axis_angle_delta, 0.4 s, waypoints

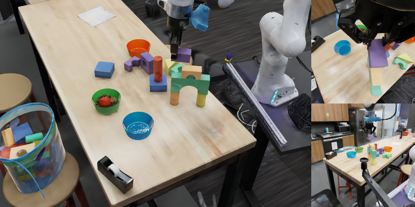R 486 35 259, 4 -2 -100, -45 -90 0, 33. Camera 865 1011 986, -22 -69 -69, -96 30 0

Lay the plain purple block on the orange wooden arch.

position: -3.9 0.9 -1.5; rotation: 0.35 0.11 0.93 3.6; gripper: 0.0
